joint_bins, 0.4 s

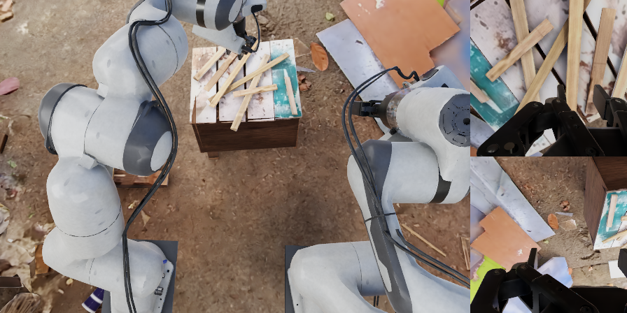R joints 6 -66 -15 -160 -16 124 1, 345 -320 639, 48 -1 -88, 1 100 0, 88. L joints -15 23 -6 -96 -4 117 8, 602 9 449, -7 -7 -100, 48 87 -9, 36. Camera -37 -22 1402, 32 2 -95, 4 -100 -1

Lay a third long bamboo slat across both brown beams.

128 128 128 128 128 128 128 254 128 139 128 119 128 147 129 104
